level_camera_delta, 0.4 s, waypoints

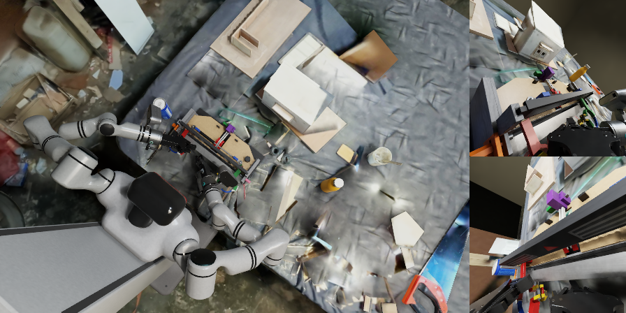R -138 1276 218, -28 60 75, 50 76 -42, 0. L -159 1198 247, 86 48 -15, 22 -62 -75, 0. Camera 1321, 0 98 17, 100 0 0

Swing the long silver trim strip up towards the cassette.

R494492516500500500500 L500500500500500500500
